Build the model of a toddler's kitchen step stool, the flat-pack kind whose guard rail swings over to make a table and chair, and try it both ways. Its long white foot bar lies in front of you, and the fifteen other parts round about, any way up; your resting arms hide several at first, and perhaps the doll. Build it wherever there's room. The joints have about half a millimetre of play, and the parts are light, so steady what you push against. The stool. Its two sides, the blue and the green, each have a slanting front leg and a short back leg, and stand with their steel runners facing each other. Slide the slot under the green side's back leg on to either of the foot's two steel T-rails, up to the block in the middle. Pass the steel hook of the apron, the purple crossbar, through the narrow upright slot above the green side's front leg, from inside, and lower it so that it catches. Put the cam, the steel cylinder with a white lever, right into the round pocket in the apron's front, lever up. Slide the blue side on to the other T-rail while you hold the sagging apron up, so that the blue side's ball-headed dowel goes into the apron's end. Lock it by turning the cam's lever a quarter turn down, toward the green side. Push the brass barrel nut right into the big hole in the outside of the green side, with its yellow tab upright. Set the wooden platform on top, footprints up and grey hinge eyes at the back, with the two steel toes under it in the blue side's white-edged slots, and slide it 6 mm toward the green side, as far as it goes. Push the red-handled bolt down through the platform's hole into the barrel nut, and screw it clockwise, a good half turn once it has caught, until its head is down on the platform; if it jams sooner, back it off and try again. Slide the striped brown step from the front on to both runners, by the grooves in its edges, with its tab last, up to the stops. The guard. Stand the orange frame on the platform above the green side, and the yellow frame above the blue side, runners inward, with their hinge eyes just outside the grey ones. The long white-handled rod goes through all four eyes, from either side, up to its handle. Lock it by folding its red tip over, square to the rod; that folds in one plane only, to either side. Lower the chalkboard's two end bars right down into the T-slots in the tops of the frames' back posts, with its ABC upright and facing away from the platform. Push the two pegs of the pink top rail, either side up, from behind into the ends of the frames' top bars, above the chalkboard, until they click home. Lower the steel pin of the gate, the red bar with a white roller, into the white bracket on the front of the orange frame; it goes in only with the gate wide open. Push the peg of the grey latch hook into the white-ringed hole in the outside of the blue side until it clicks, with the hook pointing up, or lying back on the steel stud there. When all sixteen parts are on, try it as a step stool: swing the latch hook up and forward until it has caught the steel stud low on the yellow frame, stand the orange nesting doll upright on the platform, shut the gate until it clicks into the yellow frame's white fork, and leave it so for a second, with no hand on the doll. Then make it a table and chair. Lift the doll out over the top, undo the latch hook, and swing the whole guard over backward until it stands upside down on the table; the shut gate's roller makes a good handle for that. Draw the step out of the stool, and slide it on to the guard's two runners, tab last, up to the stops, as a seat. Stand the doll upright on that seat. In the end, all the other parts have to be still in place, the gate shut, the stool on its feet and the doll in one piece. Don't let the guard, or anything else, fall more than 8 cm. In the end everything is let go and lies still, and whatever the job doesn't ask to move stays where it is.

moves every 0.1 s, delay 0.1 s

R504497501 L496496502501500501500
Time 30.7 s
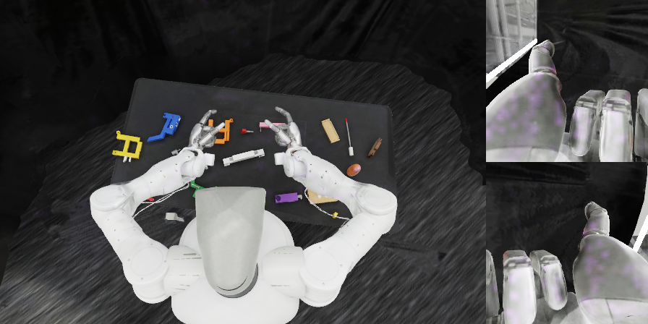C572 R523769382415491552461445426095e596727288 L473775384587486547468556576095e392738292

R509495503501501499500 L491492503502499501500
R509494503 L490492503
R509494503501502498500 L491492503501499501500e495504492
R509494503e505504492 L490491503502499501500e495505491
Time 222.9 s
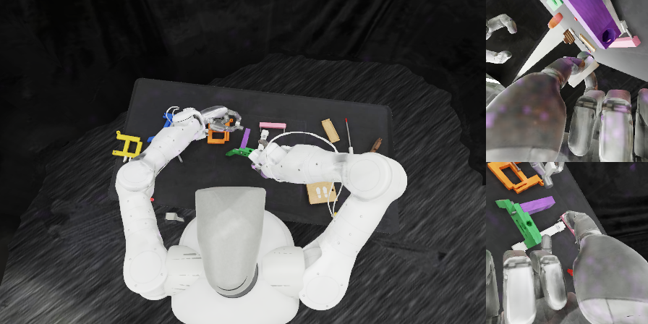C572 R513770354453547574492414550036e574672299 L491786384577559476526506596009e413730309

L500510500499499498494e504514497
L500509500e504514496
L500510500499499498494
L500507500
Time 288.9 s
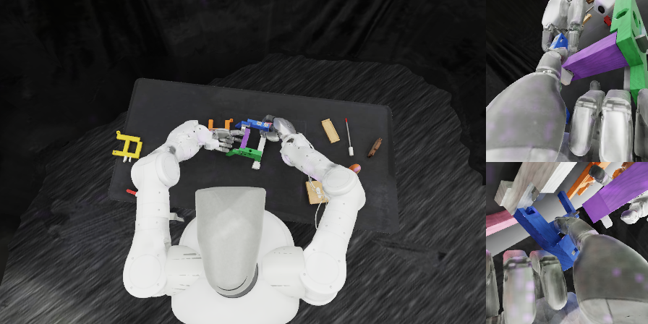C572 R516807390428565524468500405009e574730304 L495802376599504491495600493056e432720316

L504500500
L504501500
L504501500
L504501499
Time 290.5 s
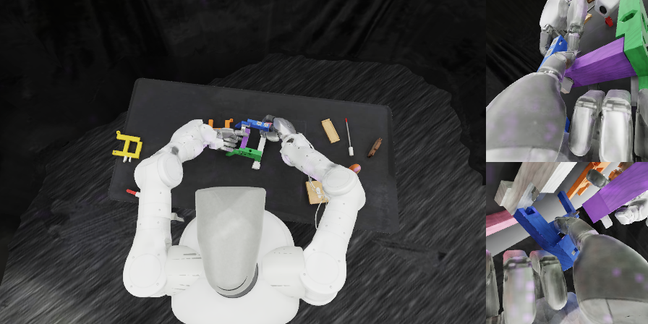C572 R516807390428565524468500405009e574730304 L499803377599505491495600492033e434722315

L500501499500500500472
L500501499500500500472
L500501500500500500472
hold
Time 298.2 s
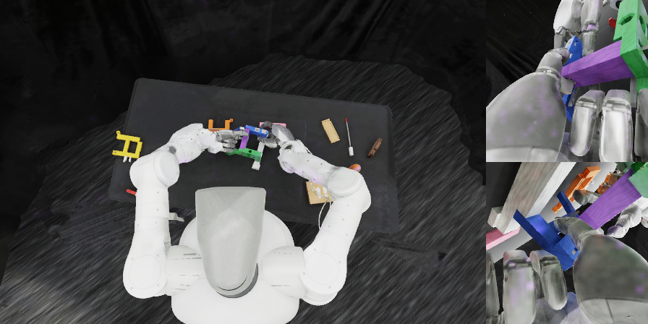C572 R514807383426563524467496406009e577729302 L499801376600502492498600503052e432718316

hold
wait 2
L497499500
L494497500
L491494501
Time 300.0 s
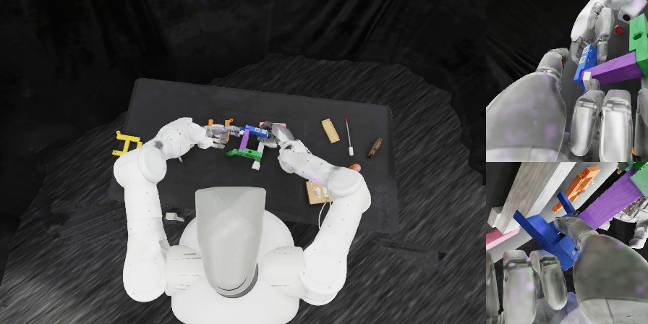C572 R514807383426563523467496406009e577729302 L490788376600503491497600505052e425706315

L500486501502500500500
L499486501
L499486501502500501500
L500491500
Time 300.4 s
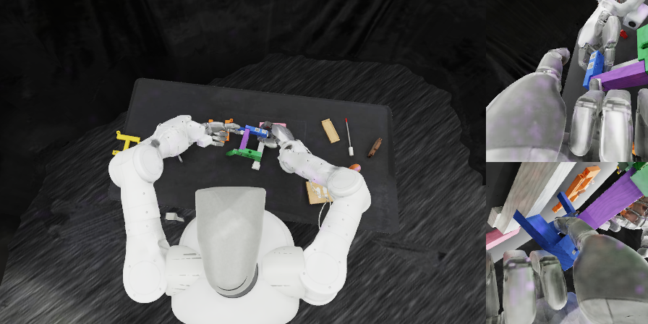C572 R514807383426563523467496406009e577729302 L490782377600503491497600507052e423701315

L500491500
L500488500502500500500
L500486501
L500486501502500501500
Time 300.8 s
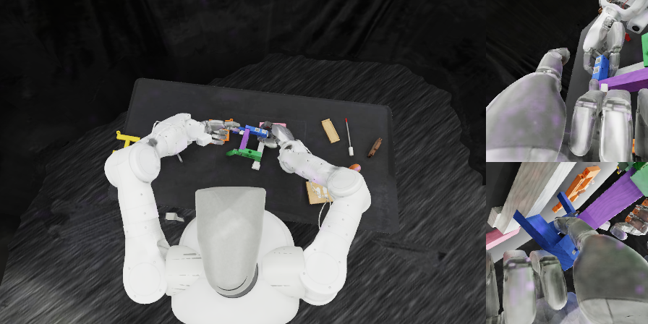C572 R514807383426563523467496406009e577729302 L490777377600504491497599510052e423697314

L500486501502500501500
L500485501503500500500
L500486501
L500488501502500501500
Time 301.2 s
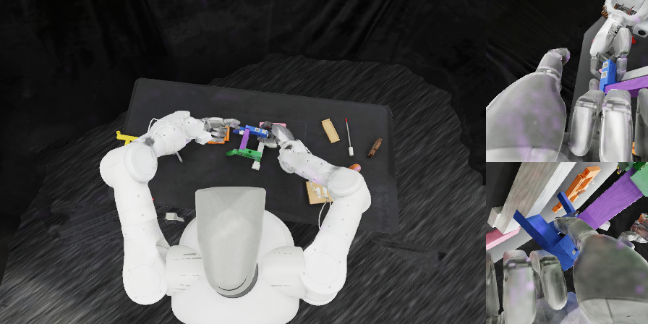C572 R514807383426563523467496406009e577729302 L490771377600504491497599513052e422692312

L501488501502500501500
L501487501503501500500
L501486501503501500500
L501485501503500501500
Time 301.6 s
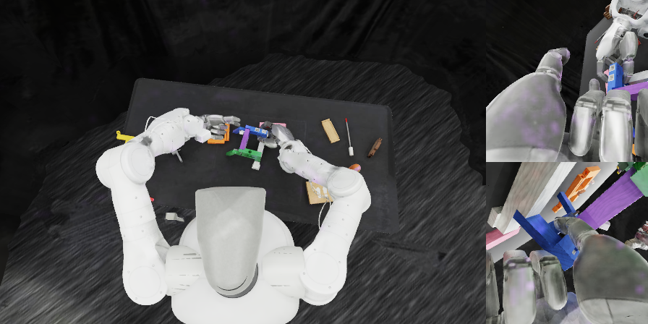C572 R514807383426563523467496406009e577729302 L491766377599505491496599517052e421688311

L500485501503500501500
L500486501503500500500e493493495
L500486501503500500500e493494496
L500488501
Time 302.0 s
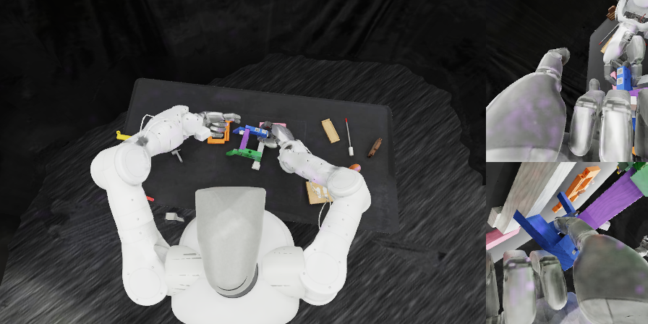C572 R514807383426563523467496406009e577729302 L491760378599506491496598521052e420685309

L501488501503500501500
L501487501504500501500
L501485502504501501500
L501486502504501501500
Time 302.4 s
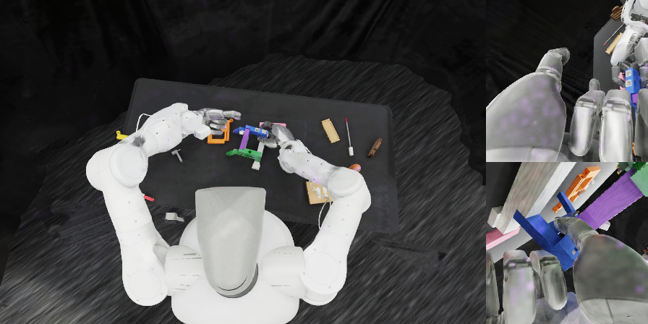C572 R514807383426563523467496406009e577729302 L491753378599508491495596526052e419681307

L501486501504500501500
L501486501505500500500
L501486501505500500500
L501491501
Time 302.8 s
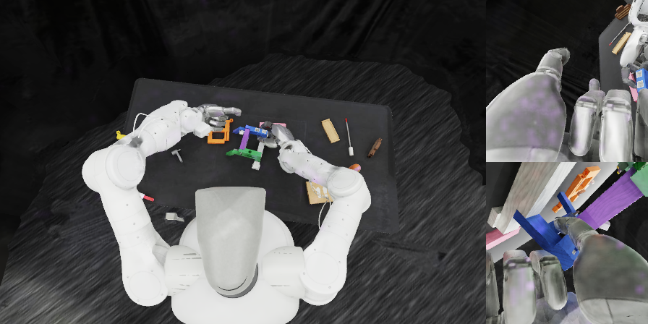C572 R514807383426563523467496406009e577729302 L492748379599509491495595532052e419678306

L501491502504501501505
L501488502507501502505
L502486502508501501500
L502487502508501501500
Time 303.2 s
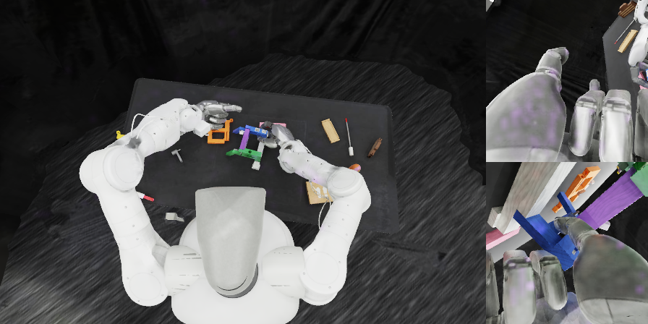C572 R514807383426563523467496406009e577729302 L492743379599510491494592539055e419675304

L501491502506500501500
L502497503510500502500
L503502505515501503500
L503508504512501502500e499507504
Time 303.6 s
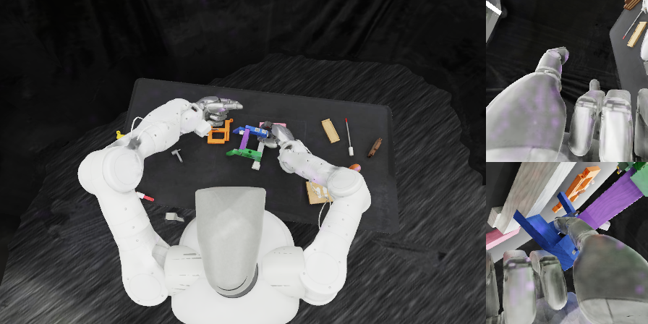C572 R514807383426563523467496406009e577729302 L493740381599514492493585552055e419674304

L502513502508501501500e498510506
L501515502507501501500
L502515502507501501500
L502514501506501501500
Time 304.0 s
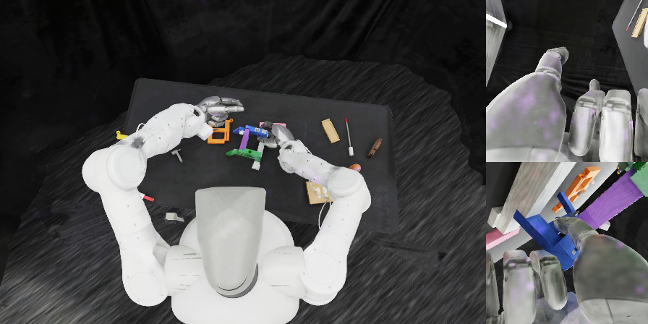C572 R514807383426563523467496406009e577729302 L494745382598516492492577564055e420677306

L501514501505500501500
L501514501504500501500
L501515501504500501500
L501515501504500501500
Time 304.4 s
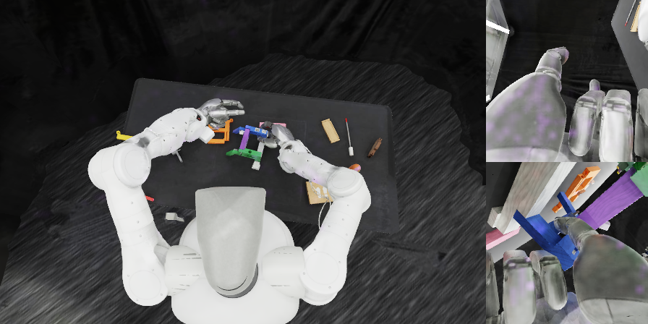C572 R514807383426563523467496406009e577729302 L494751383598518493492572569055e422680308

L501515501503501501500
L501514501503501501500
L501515501504500501500
L501511501
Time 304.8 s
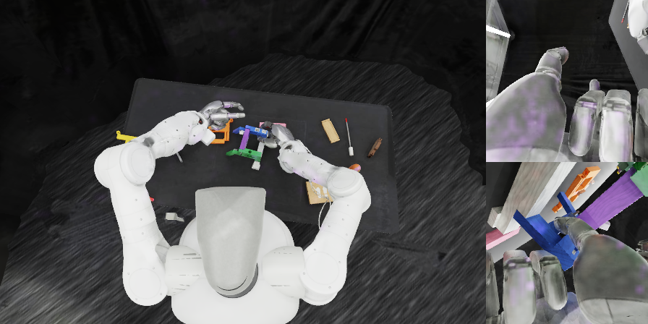C572 R514807383426563523467496406009e577729302 L495757383598519494492568573055e423684310

L501511500502500500500e495511503
L501512501e494514503
L500514501502500500500
L500514501503501501500
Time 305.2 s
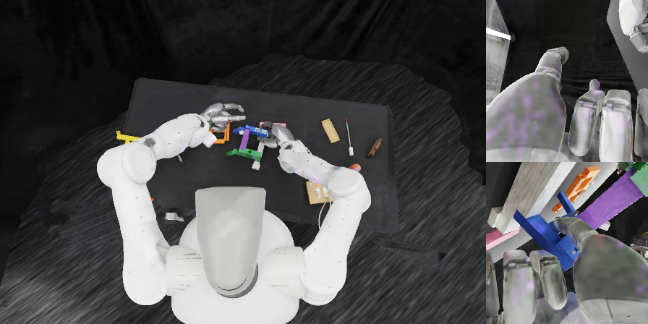C572 R514807383426563523467496406009e577729302 L495762384598519494492565575056e422689312

L501515500503501501500
L501515500
L501515500502500500500e494516503
L500513500e492515502
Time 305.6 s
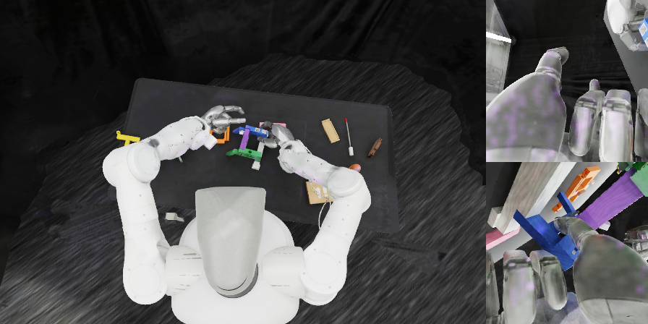C572 R514807383426563523467496406009e577729302 L495768384598520494492562578056e423694313

L499512501501500500500
L500511501502500501500
L501510500
L501510500e494512500
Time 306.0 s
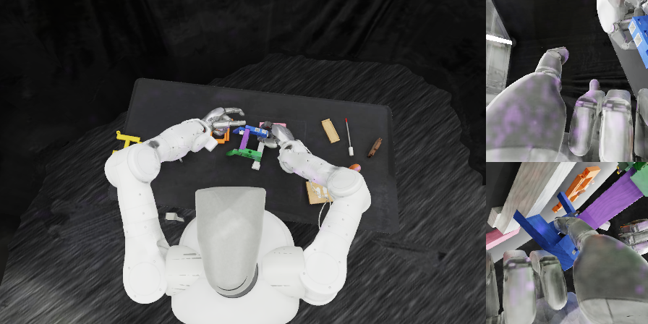C572 R514807383426563523467496406009e577729302 L495773384598521495491560579056e422700314

L501509500e492514500
L499508500501500500500
L500507500
L500507500
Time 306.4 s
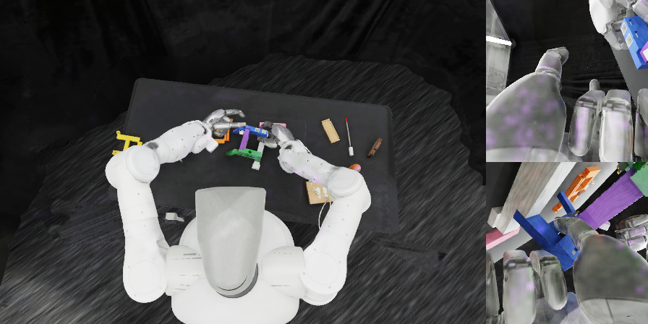C572 R514807383426563523467496406009e577729302 L495776384598521495492559580056e420703314

L500506500
L500505500501500500500e494509499
L501505500e492510498
L499505500
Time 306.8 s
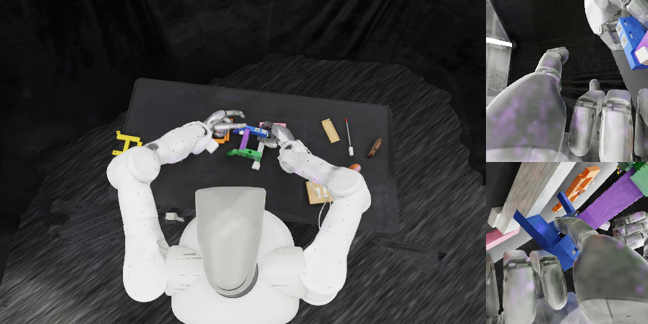C572 R514807383426563523467496406009e577729302 L496778384598521495492558581056e420706314

L500504500
L500503500
L501503500
L501503500e495508499
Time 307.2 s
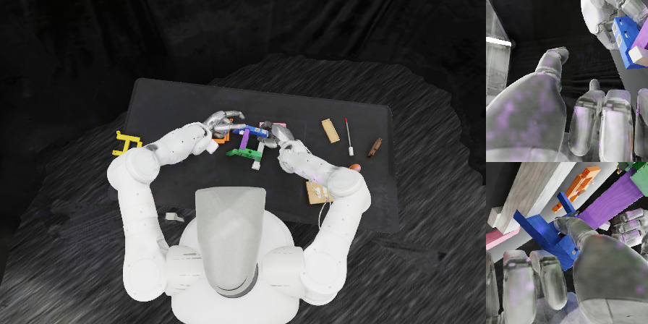C572 R514807383426563523467496406009e577729302 L495780384598521495491558581056e419708314

L501503500501500500500e494509498
L498505501
L500504500
L501504500
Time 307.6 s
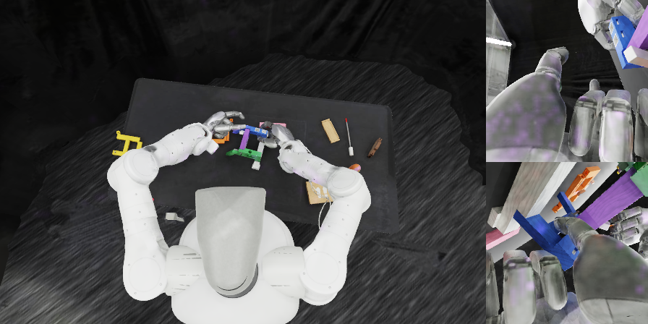C572 R514807383426563523467496406009e577729302 L495781384598521495491558581056e418711314

L501504500
L501503499
Le495506498
Le495505498
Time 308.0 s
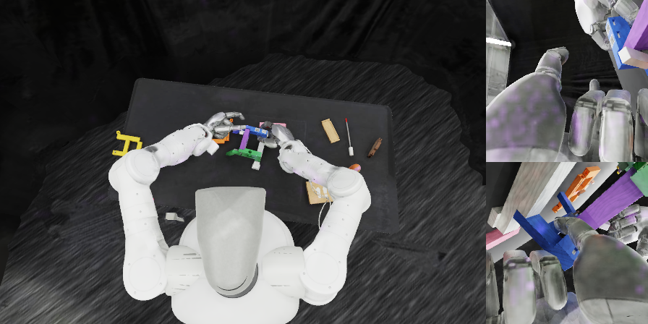C572 R514807383426563523467496406009e577729302 L496783384598521495492558581056e418712314

hold
hold
hold
hold
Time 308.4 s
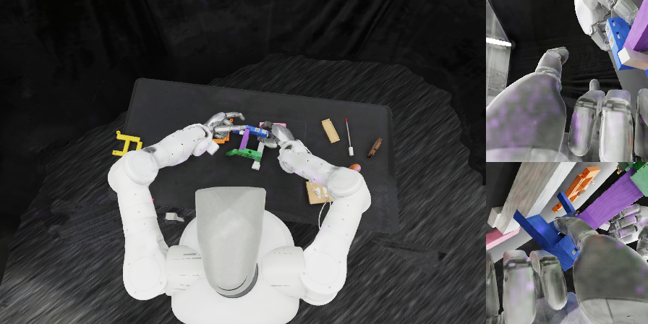C572 R514807383426563523467496406009e577729302 L496783384598521495491558581056e417713313

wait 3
L500505498
L500509496
L501512494501500500500
L502513494
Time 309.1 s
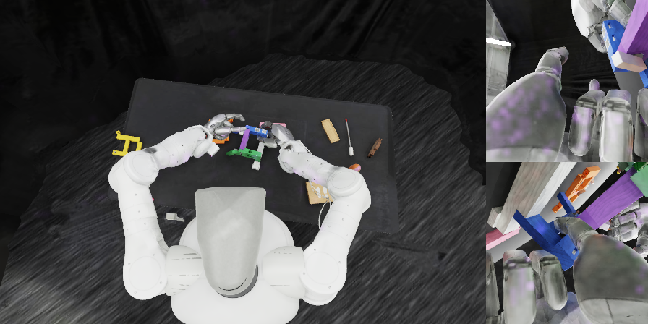C572 R514807383426563523467496406009e577729302 L496785383598521495491557581056e417714313

L502512494
L500509493e493510496
L499507492e489509495
L497503492
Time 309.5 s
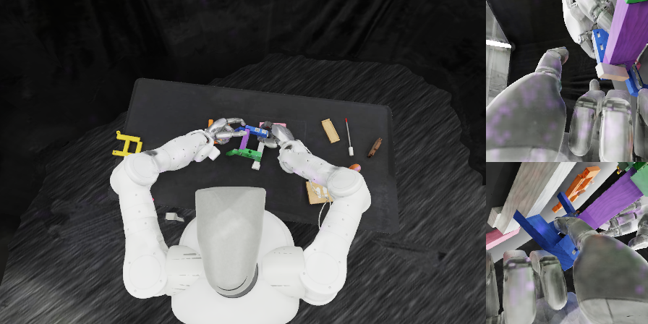C572 R514807383426563523467496406009e577729302 L496790380598521495492557582056e416717313

L498498491
L498496491
L497497491
L497499491e487503494
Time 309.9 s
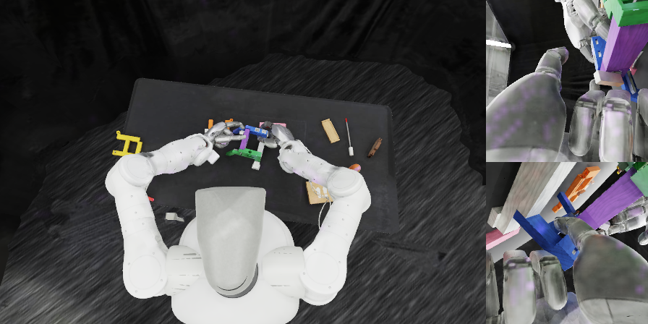C572 R514807383426563523467496406009e577729302 L495789376598521495492557582056e412717311

L497500491e487505494
L497501495
L498501496
L499502494
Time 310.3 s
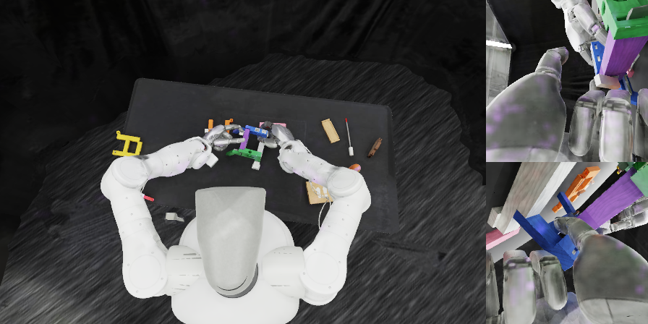C572 R514807383426563523467496406009e577729302 L494789373598521495491557582056e409718310

L499502495
L499502495e493506495
L498503495e492508495
L497504495
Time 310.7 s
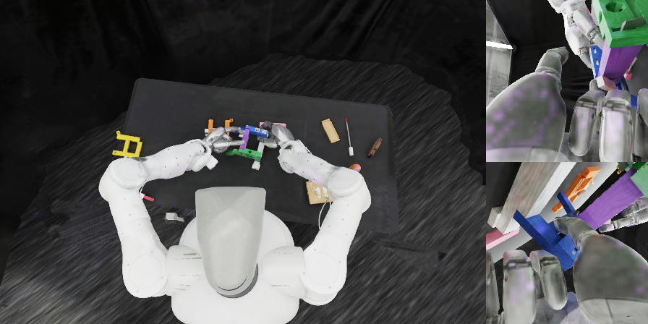C572 R514807383426563523467496406009e577729302 L494790371598521495492557582056e407719309

L499503497
L500503497
L500505496
L499505496
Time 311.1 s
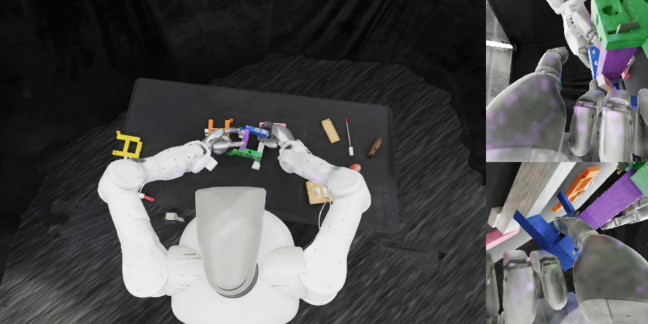C572 R514807383426563523467496406009e577729302 L493791370598521496491556582056e406720308

L499506495e495508495
L499507495e494509495
L499508495
L500508495
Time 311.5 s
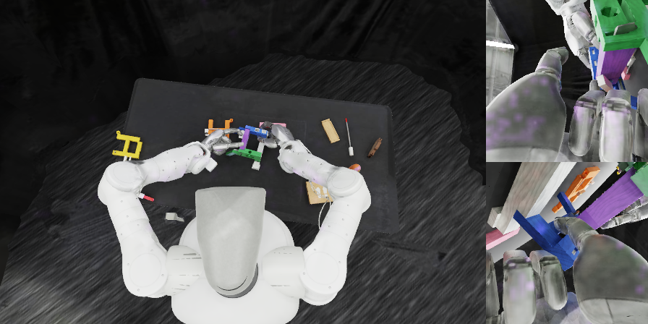C572 R514807383426563523467496406009e577729302 L493791370598520496492556583056e404722307

L500509495
L499510494
L499511494
L499510494e497508496
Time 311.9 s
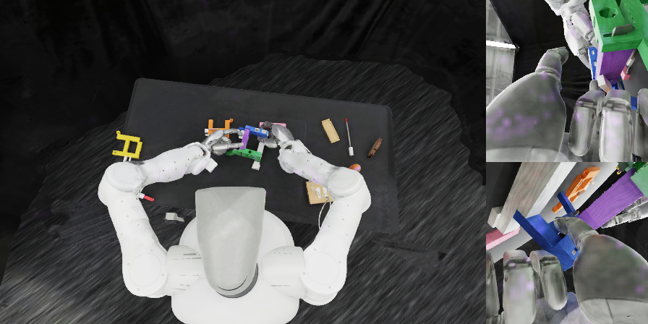C572 R514807383426563523467496406009e577729302 L493791369598519497492555583056e404723307

L500511494e496509496
L499512494498500502500
L499512494497501502500
L499511494497501502500
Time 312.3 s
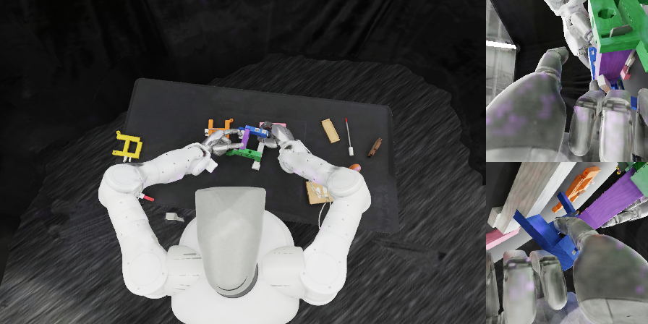C572 R514807383426563523467496406009e577729302 L493792369598519497492554584056e403725306

L499511494497500502500
L500511494497500502500
L499511494497501502500
L499511494497501502500
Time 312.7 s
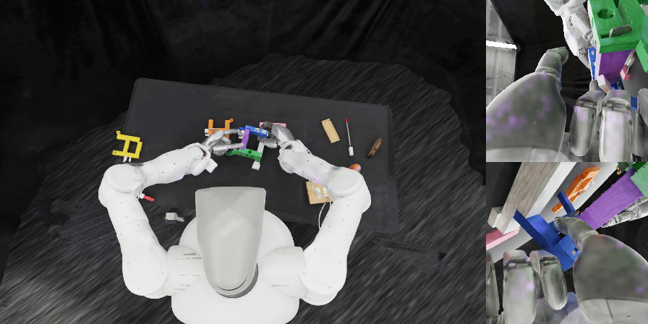C572 R514807383426563523467496406009e577729302 L493792369598519497492554584056e403725306

L500511494497501502500
L499511494497500502500
L499511494497500502500
L499511494496501502500
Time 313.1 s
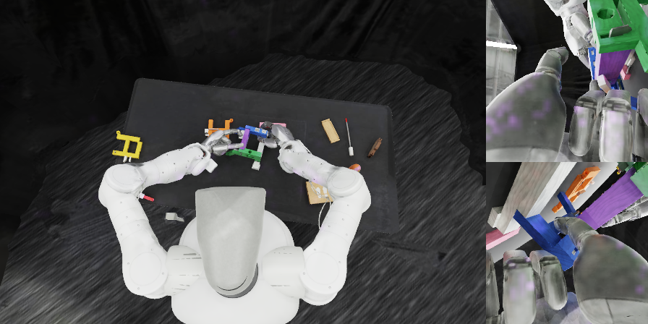C572 R514807383426563523467496406009e577729302 L493792369598519497492554584056e403725306

L499511494496501502500
L500511494497500503500
L500511494497500503500
L499511494496501502500
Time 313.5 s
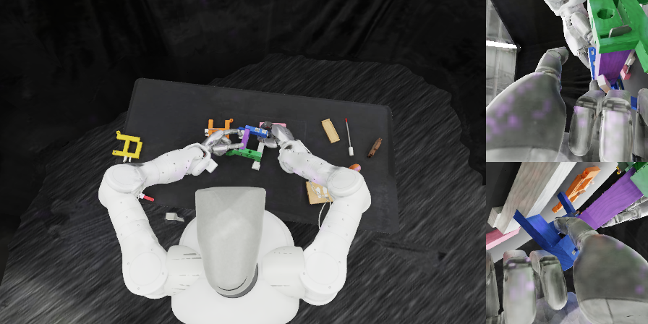C572 R514807383426563523467496406009e577729302 L493792369598519497492554584056e403725306

L499511494496501502500
L499511494497501502500
L499509494497501502500
L498507494497501502500
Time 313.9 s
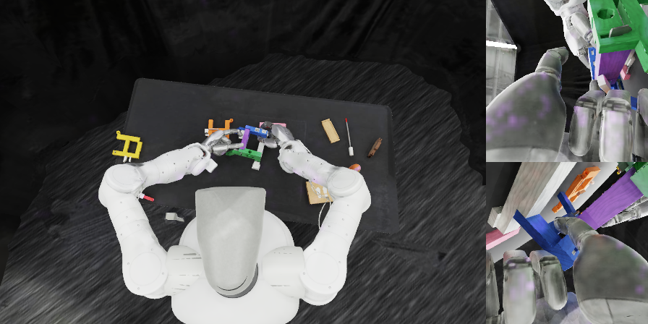C572 R514807383426563523467496406009e577729302 L493792369598519497492554584056e403725306

L495503495496501502500
L491499497497501502500
L493501499
R502501501 L493499501
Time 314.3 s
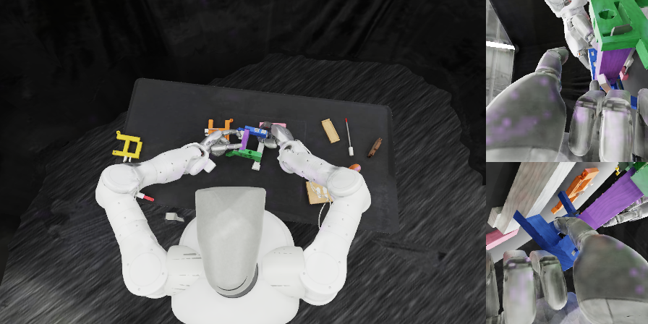C572 R513808383426563523468496405009e577729302 L492791368598520495493556583056e402723305

L490495502
L491495502e492499495
L495496502e494501496
L496498501
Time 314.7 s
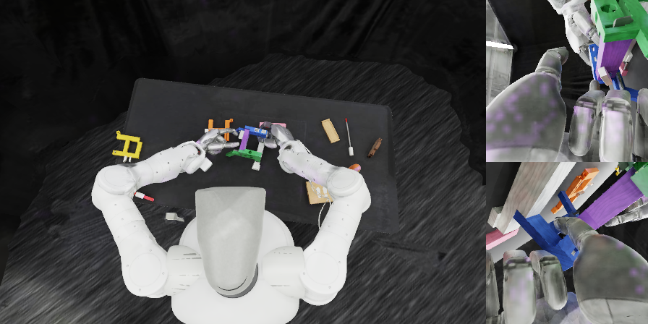C572 R513808383426563523468496405009e577729302 L488790369598521495492557582056e399722304

L498498500
hold
hold
hold
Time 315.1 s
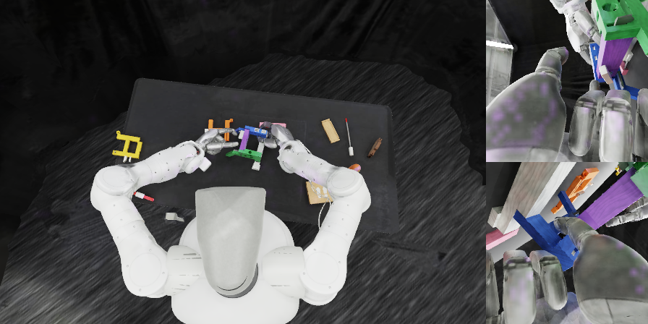C572 R513808383426563523468496405009e577729302 L488789369598521495492557582056e398722304

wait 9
L502494500
L503488501
L502489502
L505490502
L508489501
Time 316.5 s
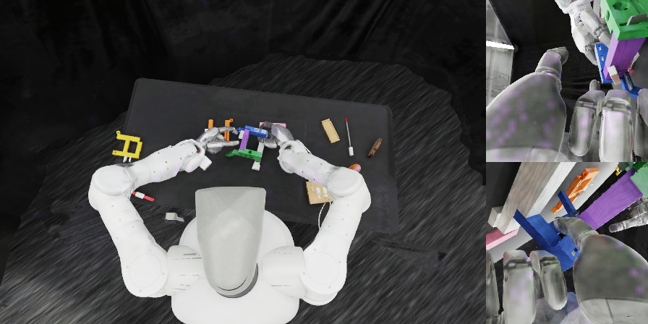C572 R513808383426563523468497405009e577729302 L489785369598521495492557582056e398720304

L509488502
L507490502
L505495501
L504500501
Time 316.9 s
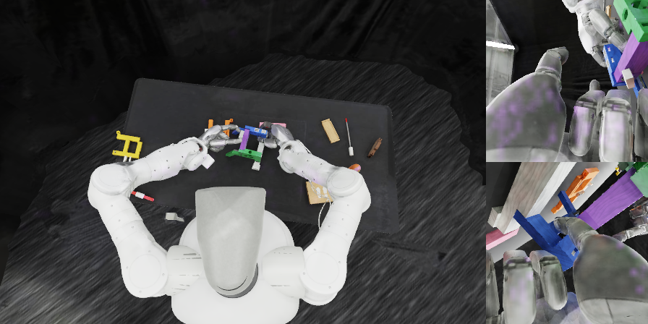C572 R513808383426563523468497405009e577729302 L492781370598521495492557582056e398718304

L504501501
L504501501
L503500501
hold
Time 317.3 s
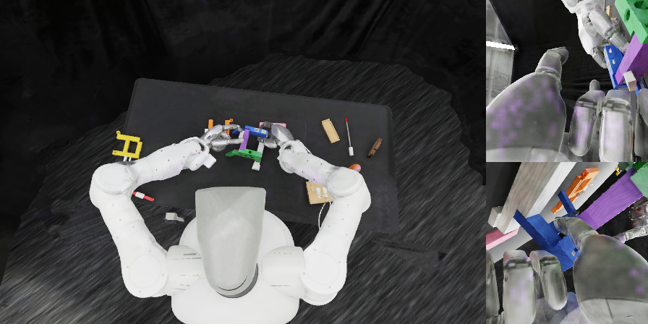C572 R513808383426563523468497405009e577729302 L493782370598521495492557582056e399719305

hold
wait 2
L500505500
L499510500
L499512500
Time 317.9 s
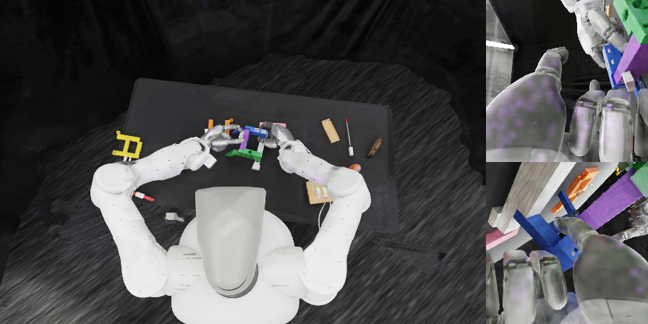C572 R513808383426563523468497405009e577729302 L493783370598521495492557582056e400720305

L500512500
L500511500
L500508499
L500507498
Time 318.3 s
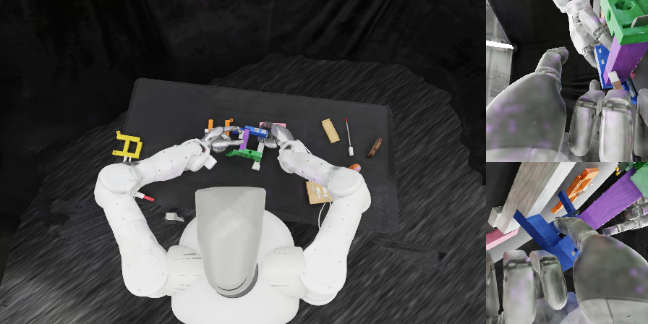C572 R513808383426563523468497405009e577729302 L493787370598521495492557582056e401722305

L500507498
L499507497
L499506496
L500505496
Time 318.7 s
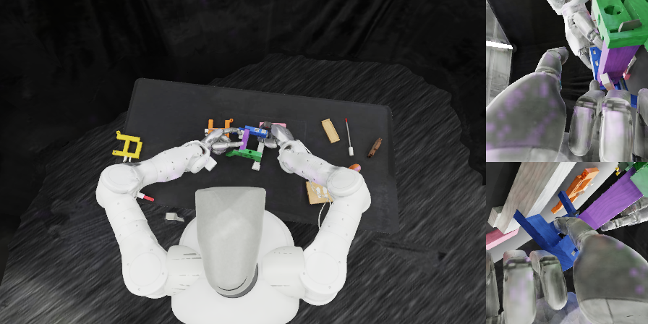C572 R513808383426563523468497405009e577729302 L493790370598521495492557582056e402724305

L499504496
L499503497
L499504497
L500505497
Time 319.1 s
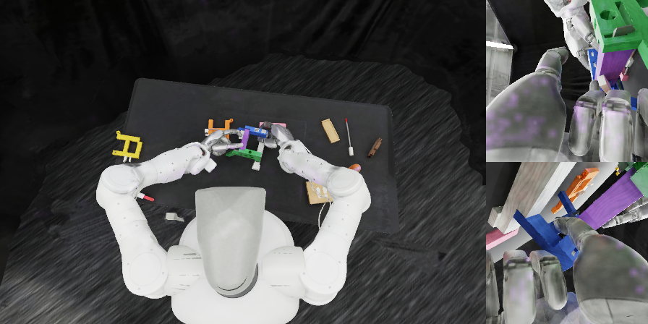C572 R513808383426563523468497405009e577729302 L493791369598521495492556582056e402724305

L499506496
L499506496
L499507496
L499508495
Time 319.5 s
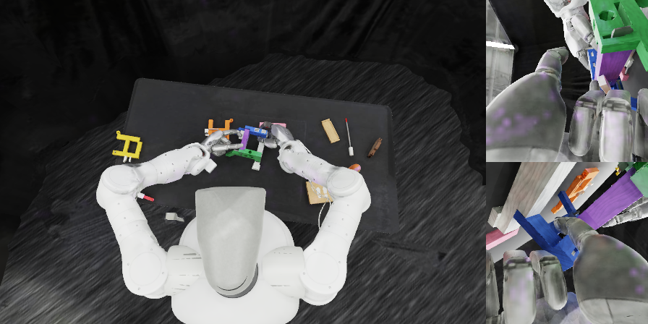C572 R513808383426563523468497405009e577729302 L493791368598520496492556583056e402725305

L499509495
L499509495
L499510495
L499511495498500502500
